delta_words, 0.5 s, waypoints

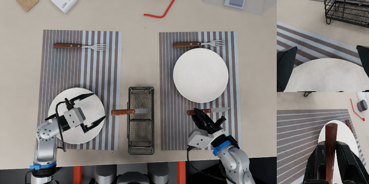R 186 611 -24, -44 54 72, 32 -65 69, 14. L -136 647 -4, 80 41 45, 45 10 -89, 82. Camera 713, 1 100 7, 100 -1 0

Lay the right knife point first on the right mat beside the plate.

R left 2 down 49 near 2 tipaway 2 ccw 4 tipright 8 close 14 L right 0
